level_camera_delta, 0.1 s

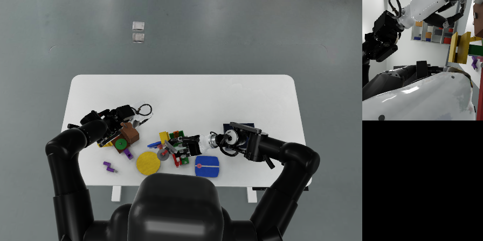R -58 997 340, -98 -10 14, -8 99 12, 15, tips -19 119 200, -20 161 220, -32 110 174, -53 115 167, -72 125 156. L -191 1076 451, -8 98 -20, 71 20 68, 0, tips 30 123 189, 32 159 196, 39 126 149, 60 131 142, 82 135 135. Camera 1221, -2 92 40, 100 2 0

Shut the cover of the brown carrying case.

R500500500500500500485t500500500i500500500m500500500 L496511507500496500500t500499500
